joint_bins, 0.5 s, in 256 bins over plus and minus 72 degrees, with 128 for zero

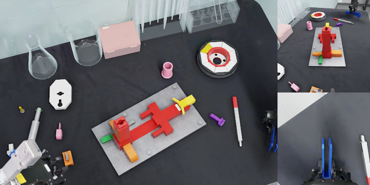R joints 91 58 -121 -77 -11 -41 56, 395 -372 34, -12 4 -99, 47 88 -2, 18. L joints -88 73 123 -96 -57 -6 -32, 406 217 103, 32 -71 -62, -93 -38 -5, 21. Camera 93 86 1089, 42 -10 -90, -23 -97 0

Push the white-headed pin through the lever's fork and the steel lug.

135 131 129 123 133 127 135 0 127 130 128 124 126 135 132 102
